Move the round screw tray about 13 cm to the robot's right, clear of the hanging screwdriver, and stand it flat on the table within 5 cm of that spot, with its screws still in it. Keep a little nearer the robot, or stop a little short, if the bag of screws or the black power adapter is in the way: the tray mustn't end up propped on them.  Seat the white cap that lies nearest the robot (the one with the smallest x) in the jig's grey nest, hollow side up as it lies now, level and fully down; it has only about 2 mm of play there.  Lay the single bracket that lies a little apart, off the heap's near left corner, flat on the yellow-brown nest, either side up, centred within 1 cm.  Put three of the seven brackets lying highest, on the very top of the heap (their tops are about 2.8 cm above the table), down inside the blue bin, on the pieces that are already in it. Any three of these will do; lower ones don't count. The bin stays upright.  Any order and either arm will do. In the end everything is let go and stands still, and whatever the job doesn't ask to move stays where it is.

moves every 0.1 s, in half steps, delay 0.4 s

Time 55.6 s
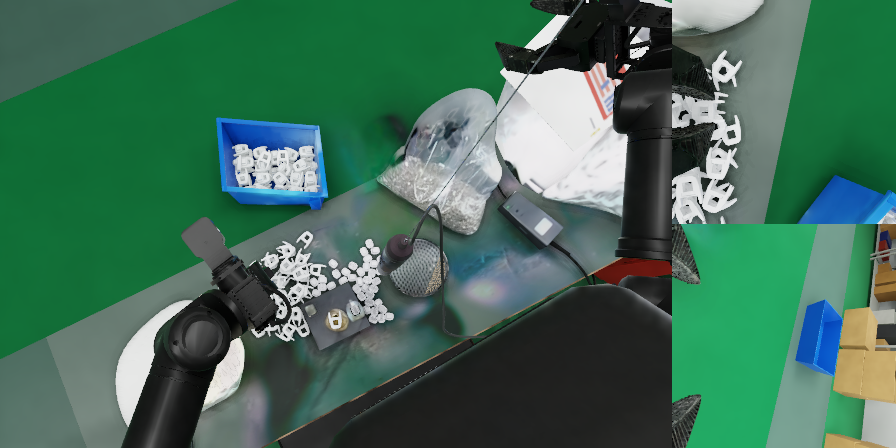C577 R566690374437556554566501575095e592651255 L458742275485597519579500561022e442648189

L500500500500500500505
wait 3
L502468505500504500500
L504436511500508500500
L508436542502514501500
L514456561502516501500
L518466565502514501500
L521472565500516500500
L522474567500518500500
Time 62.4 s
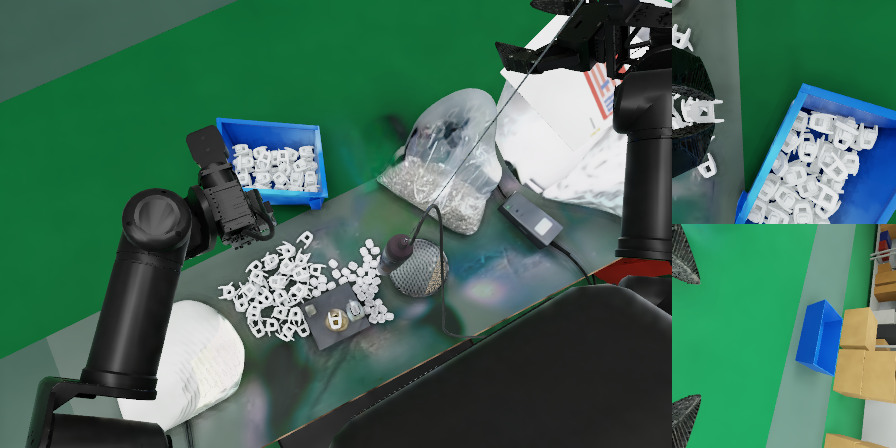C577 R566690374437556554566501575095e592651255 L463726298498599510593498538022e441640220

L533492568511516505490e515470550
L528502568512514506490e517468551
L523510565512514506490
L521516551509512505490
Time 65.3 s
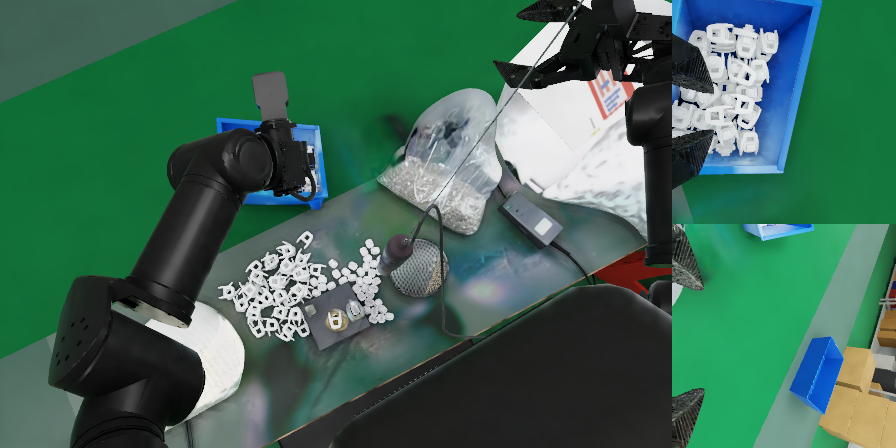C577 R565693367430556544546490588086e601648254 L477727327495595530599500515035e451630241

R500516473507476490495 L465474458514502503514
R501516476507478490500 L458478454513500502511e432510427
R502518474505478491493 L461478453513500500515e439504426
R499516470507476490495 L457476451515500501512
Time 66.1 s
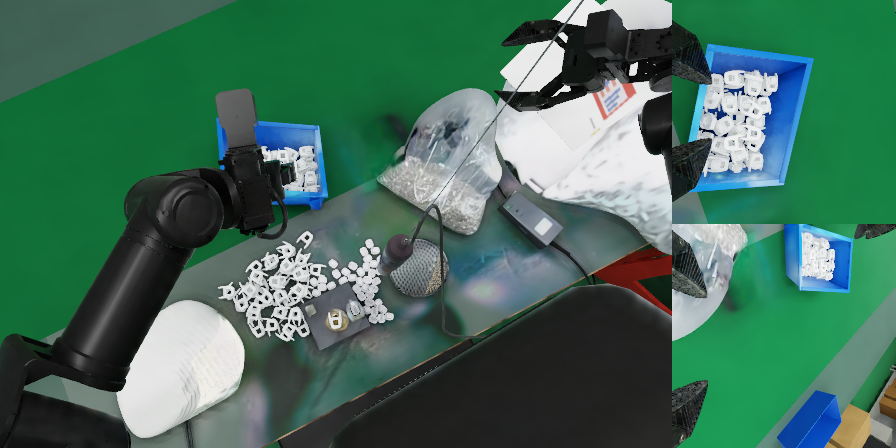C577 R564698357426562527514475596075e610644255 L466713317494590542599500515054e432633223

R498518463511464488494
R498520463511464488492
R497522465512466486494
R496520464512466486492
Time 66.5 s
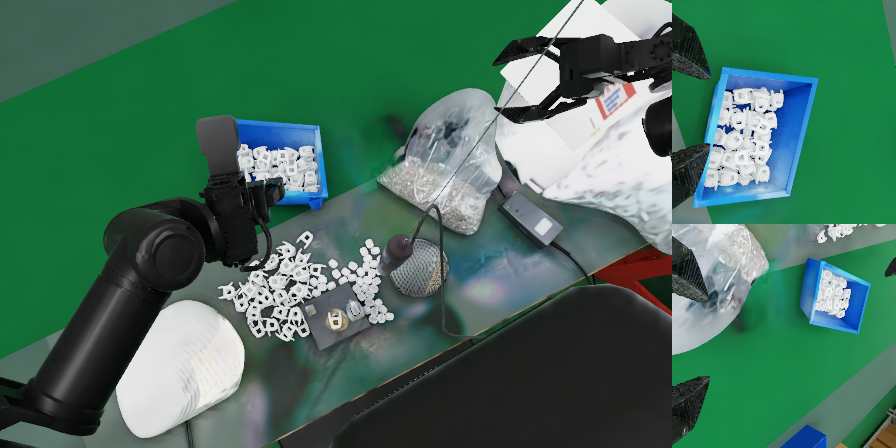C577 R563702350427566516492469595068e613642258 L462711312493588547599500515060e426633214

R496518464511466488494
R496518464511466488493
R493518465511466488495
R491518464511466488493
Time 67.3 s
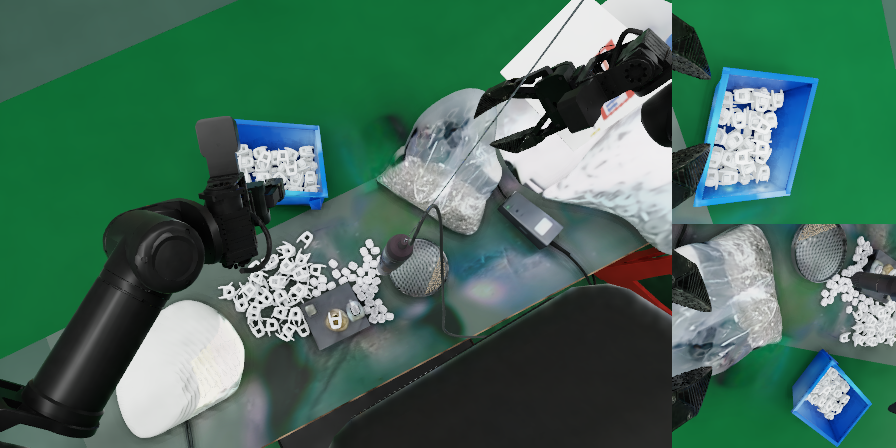C577 R561710334438578492442461571052e615637265 L462711312493588547599499515060e426633213

R489516465513466488495
R488516462513464488494
R488516462513464488500
R485514463513464488494
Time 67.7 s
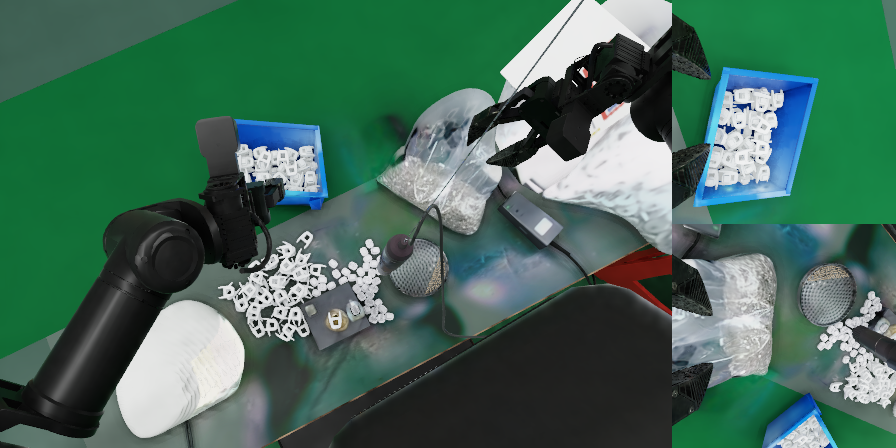C577 R560715326449585485422462550045e615636267 L462711312493588547599499515060e426633213

R484516461511464488500
R482516460510464489494
R483516458512464490500
R482516460513466488495
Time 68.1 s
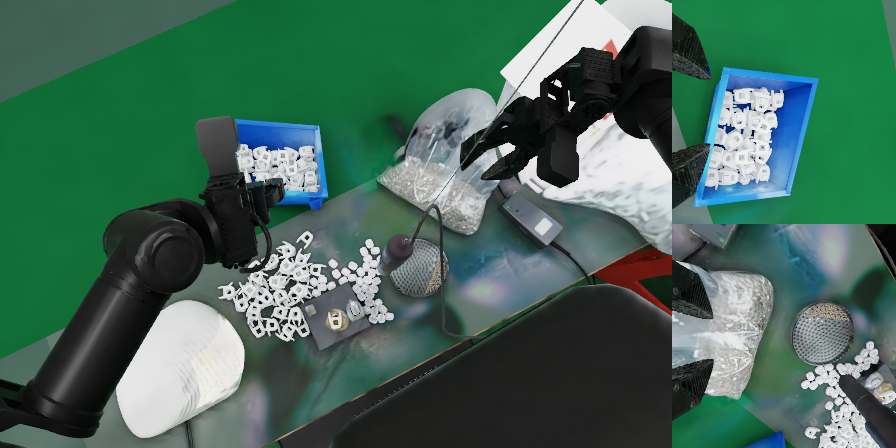C577 R558719318462591481409467525039e615637267 L462711312493588547599499515060e426633213

R481518457510466489500
R483520453510464489495
R483518458511464488500
R481518457513464488494e499500502
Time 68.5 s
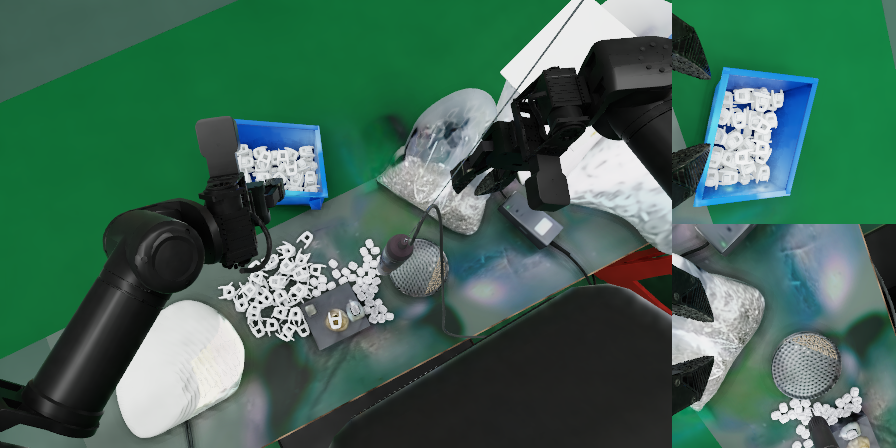C577 R556722311475595481403475499033e613638267 L462711312493588547599499515060e426633213

R481520457512464490500e500498504
R487522460511464488495
R485522463510470489500
R482518469505478494500
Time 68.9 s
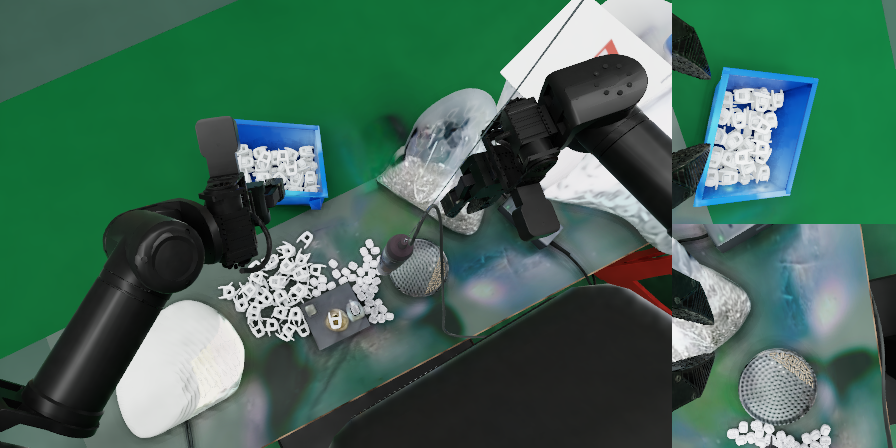C577 R553726302488598485405484473028e611640265 L462711312493588547599499515060e426633213

R488518476504484497500e497498510
R490516484504490497500e501494512
R496512491503490495500
R496512494502492496500
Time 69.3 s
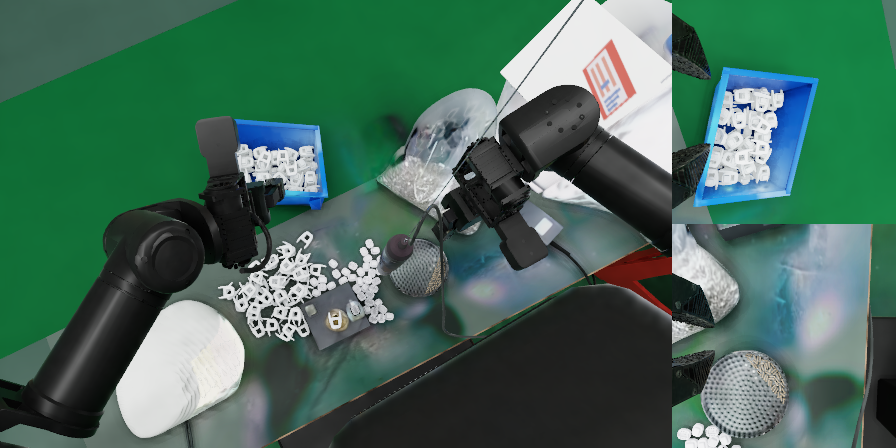C577 R551731295499600491413495452023e610641265 L462711312493588547599499515060e426633213

R495512493503494499500
R494510490503494499500
R491510487501494498500
R493510487e499496511
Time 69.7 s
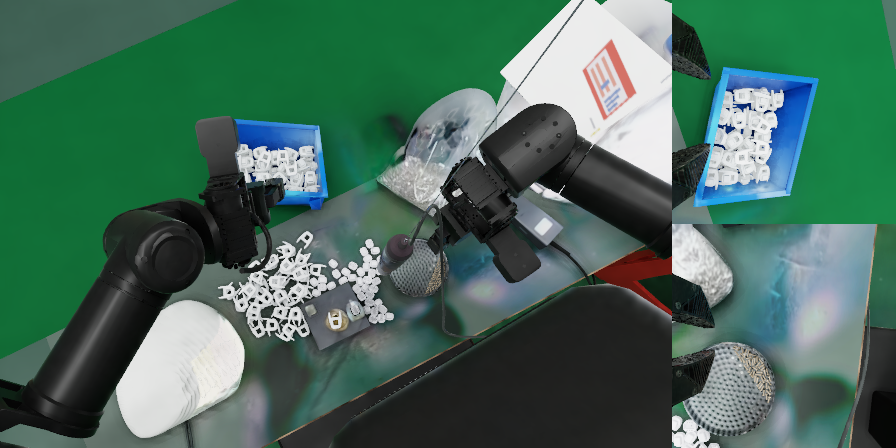C577 R549734291502600493417498445023e609641266 L462711312493588547599499515060e426633213

R496506494e503494513
hold
hold
hold
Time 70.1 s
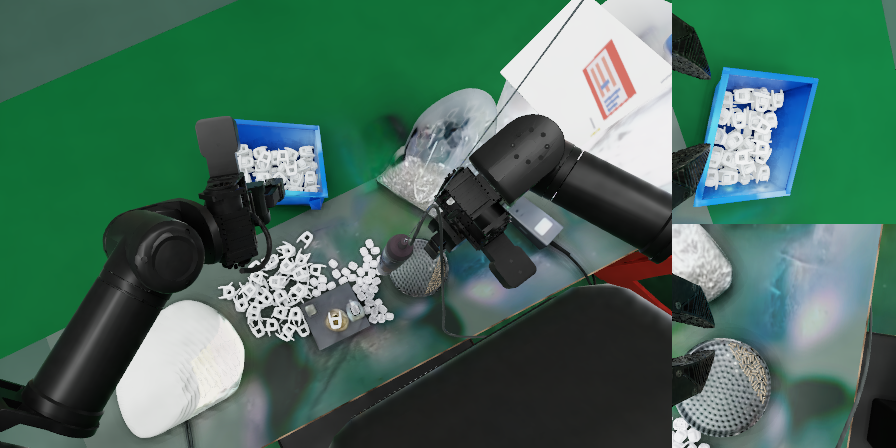C577 R548736290504600494419500442023e608642266 L462711312493588547599499515060e426633213

hold
R501510503
R503518504500498500500
R504520502
R500518500
R500516500
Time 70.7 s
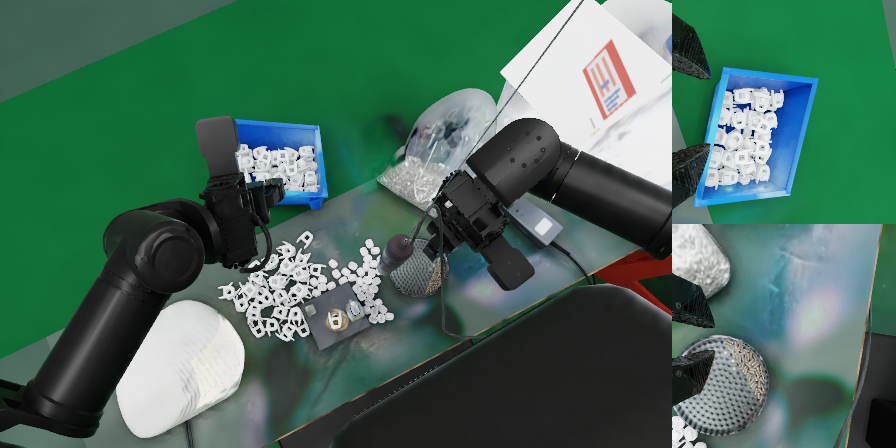C577 R548737289504600494419500441023e608641267 L462711312493588547599499515060e426633213

R502514501
R500514500
R498514499
R498508499
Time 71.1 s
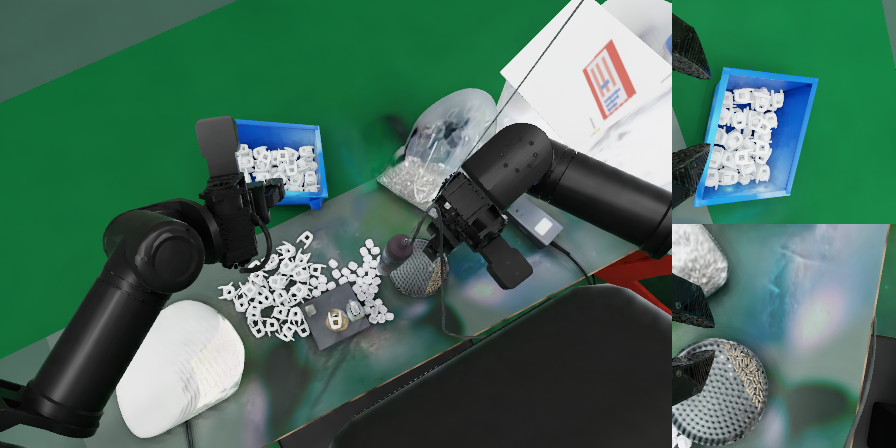C577 R549741290504600494420500441023e607641267 L462711312493588547599499515060e426633213

hold
R498500499500500500477
R498500499500500500477
R500502500500500500485
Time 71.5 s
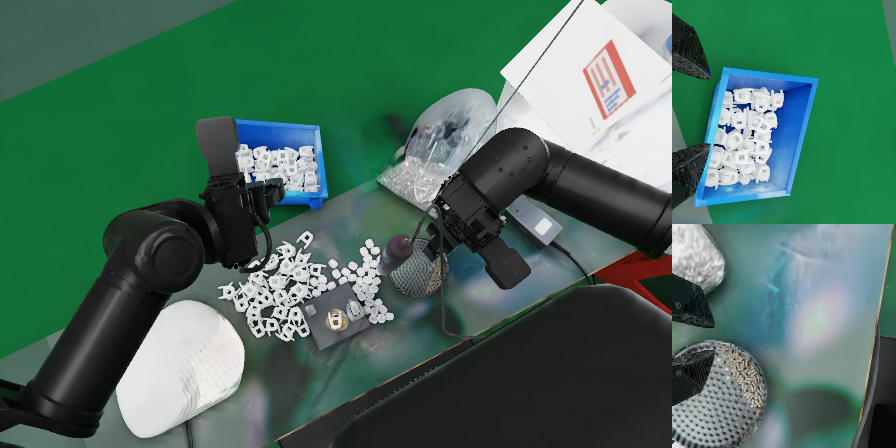C577 R549743290504600494419500441023e606641268 L462711312493588547599499515060e426633213

R500502500
hold
hold
hold
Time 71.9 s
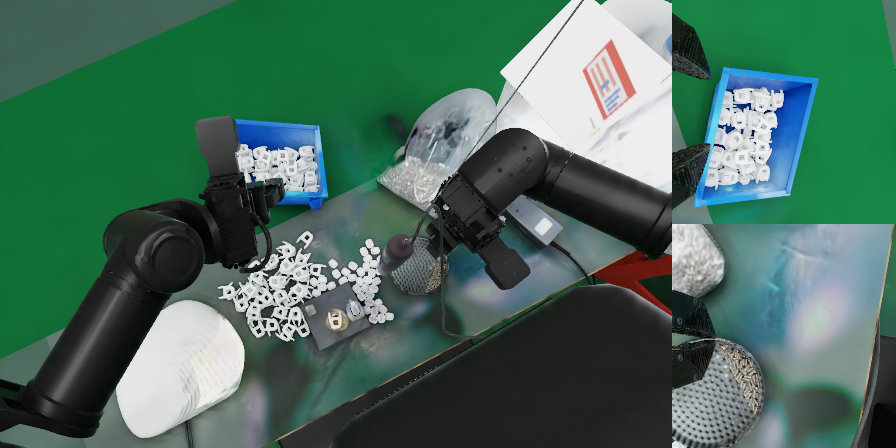C577 R549743290504600494420500441003e606642268 L462711312493588547599499515060e426633213

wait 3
R514496494501504498498
R529494488501508498498
R549494478500512500498
R562496475500516500498
R570496473498516499498
R572496474498514499498
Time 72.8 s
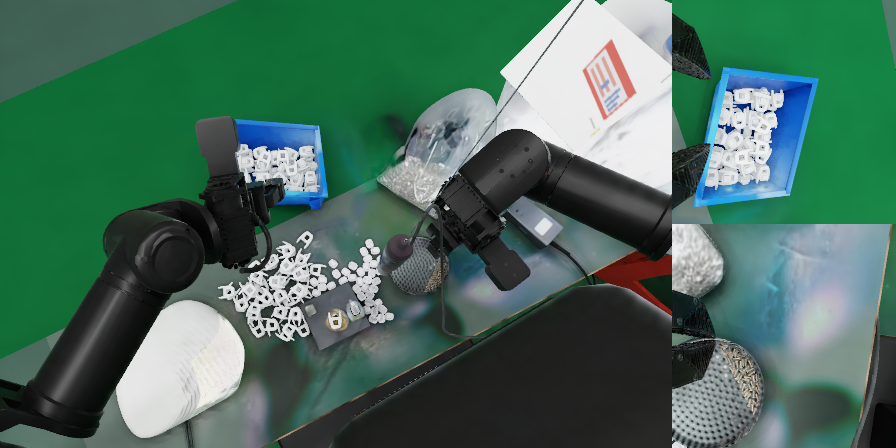C577 R550743290504600495418500442002e608641266 L462711312493588547599499515060e426633213

R572496482499514497498
R573498488499516497498
R569498501500514500498
R567500509498512499498
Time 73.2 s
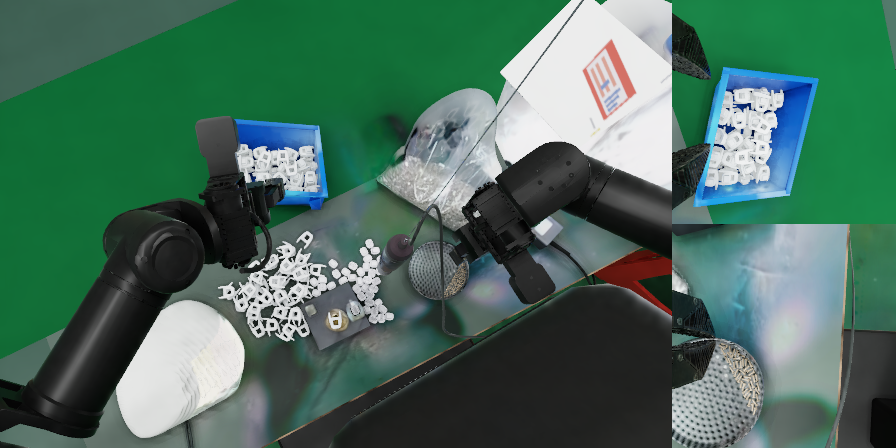C577 R560742286503600495413500451002e618637261 L462711312493588547599499515060e426633213

R545500509499508497498
R535500511501506498498
R532498512500506500498
R537498516501506498498
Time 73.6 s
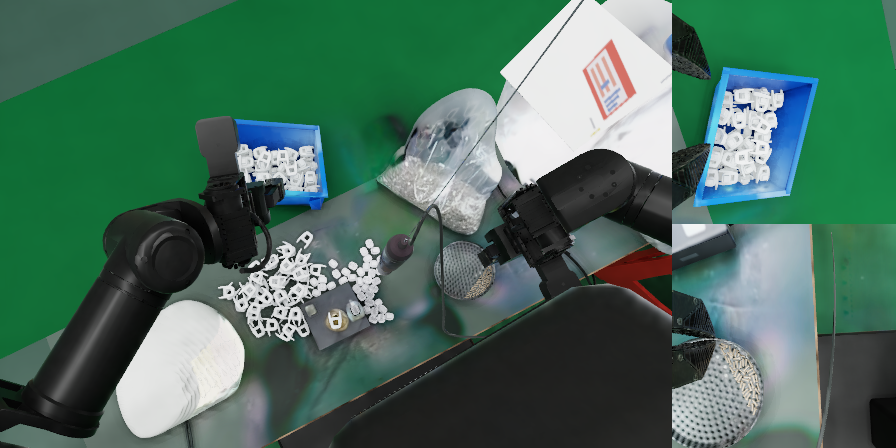C577 R573741285502600494408500461002e627631258 L462711312493588547599499515060e426633213

R528500512
R521502506500504500498
R519502507
R519502507
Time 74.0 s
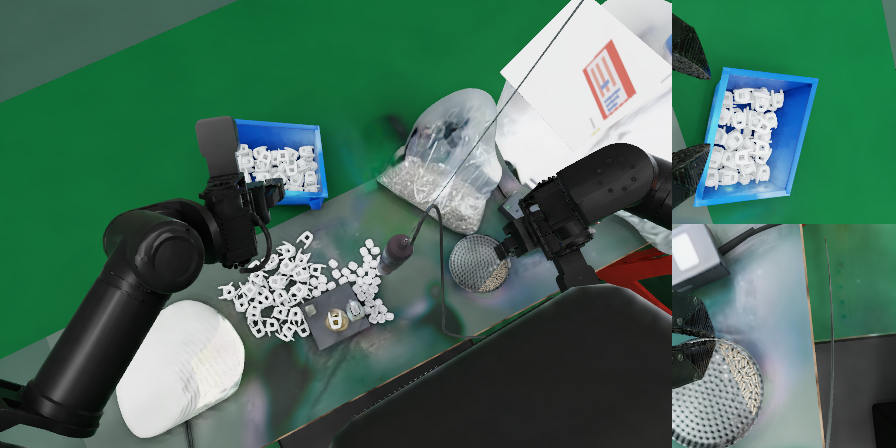C577 R580741287502600494406500465002e630628258 L462711312493588547599499515060e426633213

R516502508500502500498
R512500506
R511504505
R509510505
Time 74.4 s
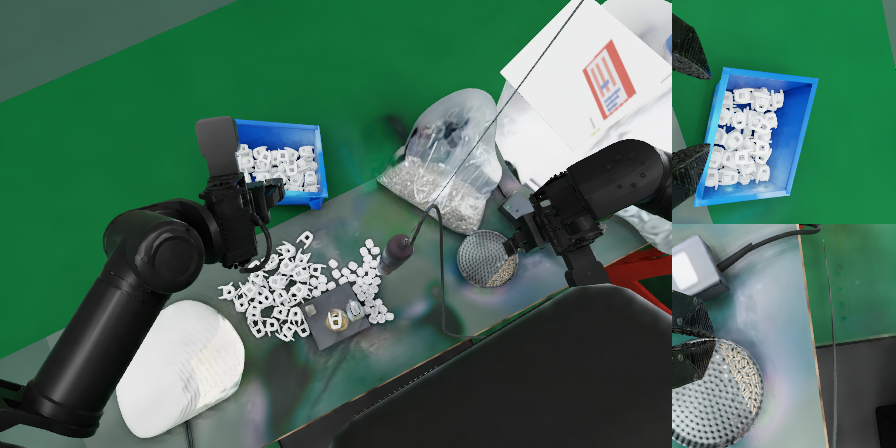C577 R583742289502600494405500467002e631626258 L462711312493588547599499515060e426633213

R506508501
hold
hold
hold
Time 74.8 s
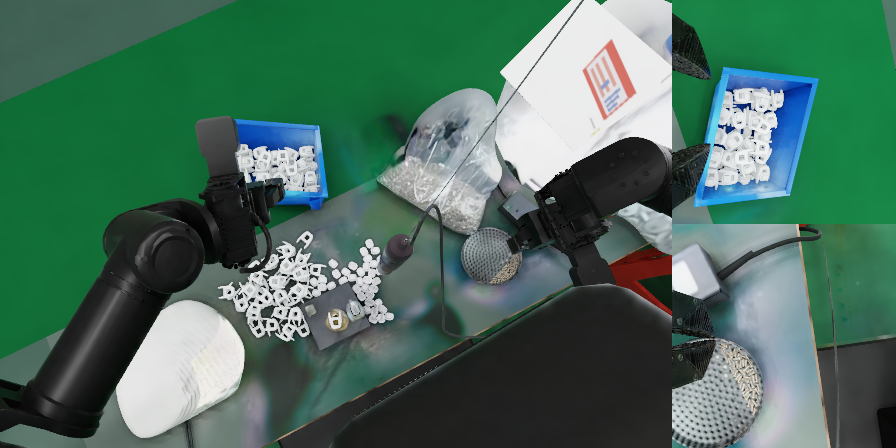C577 R586743290502600494405500468002e632625258 L462711312493588547599499515060e426633213

R498500499500502500515
R498500499500502500515
R500500500500500500513
R503500499498500499506
hold
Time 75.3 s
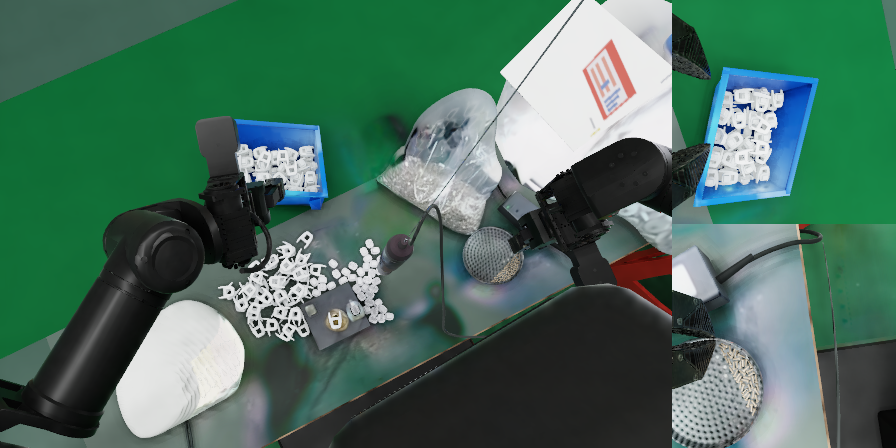C577 R586743290502600494405500468003e632626259 L462711312493588547599499515060e426633213

hold
hold
hold
R500478500
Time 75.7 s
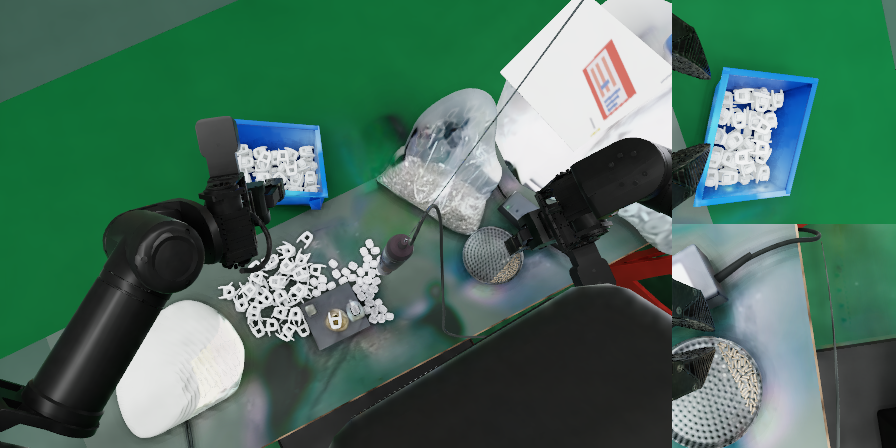C577 R586743290502600494405500469016e632626259 L462711312493588547599499515060e426633213

R500456500
R504444511503498499507
R504444513501498498507
R500442527501500498523
R497442541500500500520
R493444548502498501533
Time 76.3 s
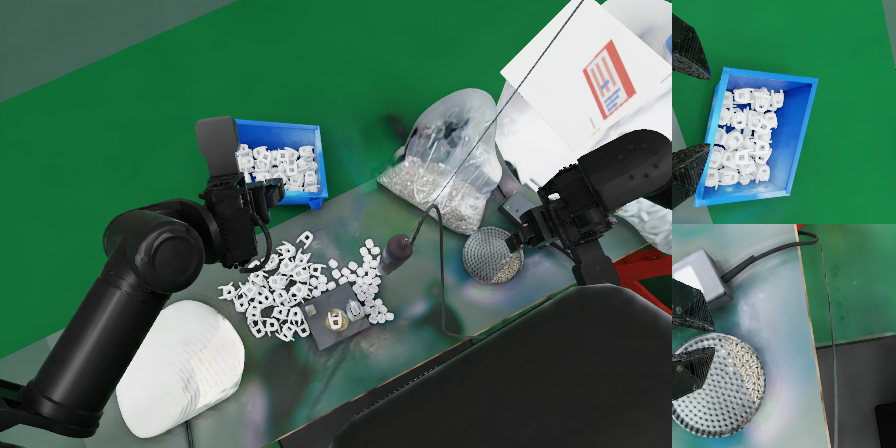C577 R585738290502600493405500469017e633623259 L462711312493588547599499515060e426633213

R495444554503498499524
R496466534503500499516
R499488520503500499506
hold
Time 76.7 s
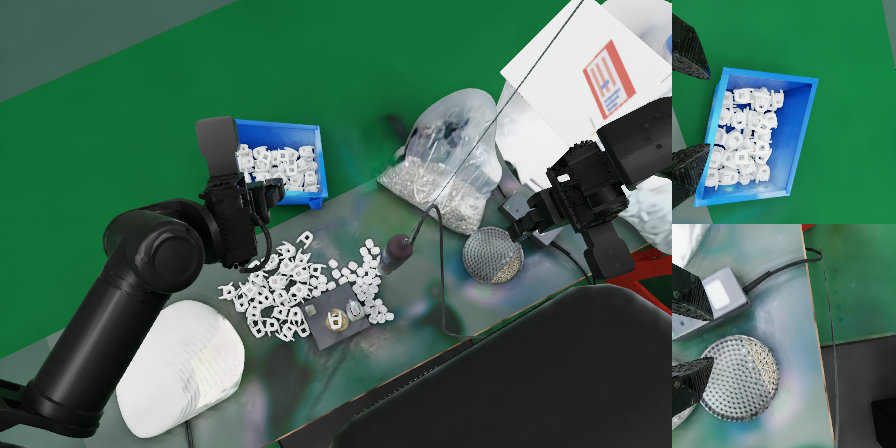C577 R584726295502600492405500469040e636619262 L462711312493588547599499515060e426633213

hold
hold
hold
hold
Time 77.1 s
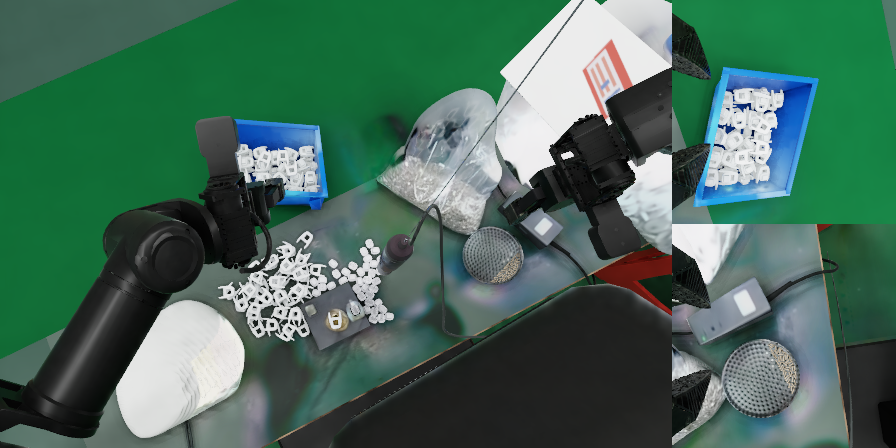C577 R584721300502600494405500469059e636617265 L462711312493588547599499515060e426633213

hold
hold
hold
hold
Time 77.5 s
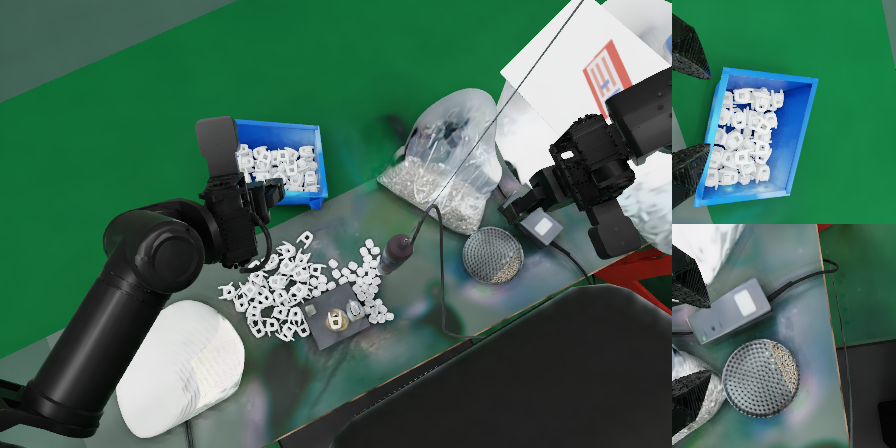C577 R584721300503600494405500469059e635617265 L462711312493588547599499515060e426633213

hold
hold
hold
hold
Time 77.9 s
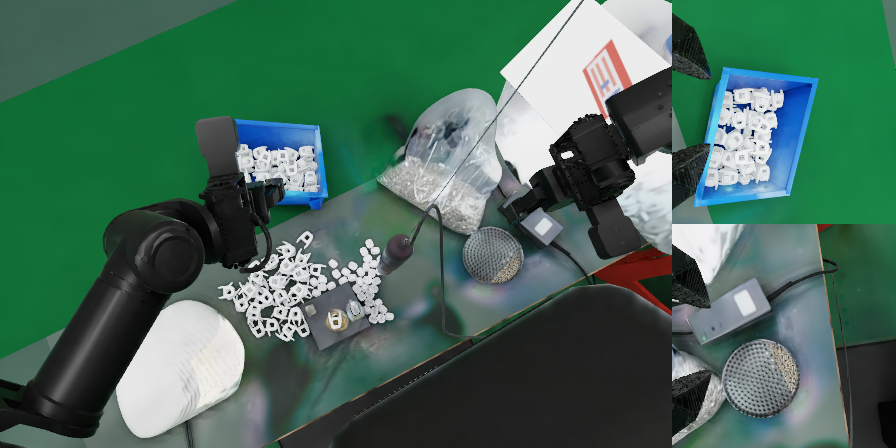C577 R584721300503600494405500469059e635617265 L462711312493588547599499515060e426633213

hold
